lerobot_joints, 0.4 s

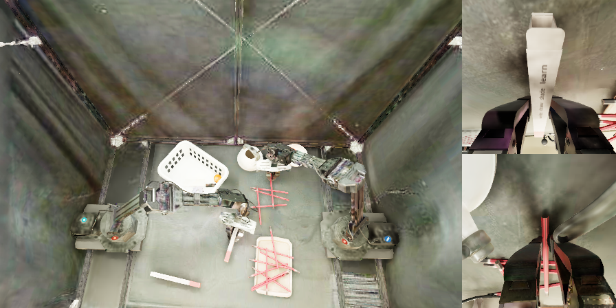R joints -45 25 12 9 60 38, 250 -168 13, -19 -1 -98, 4 -100 1, 4. L joints 9 40 -11 -27 74 -56, -28 1 20, -46 13 -88, -26 -96 0, 16. Camera -224 2 1234, 44 1 -90, 3 -100 0
{"right_j1.pos": -44.9, "right_j2.pos": 25.0, "right_j3.pos": 12.3, "right_j4.pos": 9.0, "right_j5.pos": 60.3, "right_j6.pos": 38.5, "right_grip.pos": 8, "left_j1.pos": 8.7, "left_j2.pos": 40.4, "left_j3.pos": -11.3, "left_j4.pos": -27.5, "left_j5.pos": 74.3, "left_j6.pos": -55.5, "left_grip.pos": 30}

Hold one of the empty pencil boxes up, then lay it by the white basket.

{"right_j1.pos": -44.7, "right_j2.pos": 24.3, "right_j3.pos": 12.4, "right_j4.pos": 8.9, "right_j5.pos": 61.0, "right_j6.pos": 38.6, "right_grip.pos": 0, "left_j1.pos": 8.1, "left_j2.pos": 31.8, "left_j3.pos": -8.2, "left_j4.pos": -26.1, "left_j5.pos": 73.9, "left_j6.pos": -55.8, "left_grip.pos": 0}
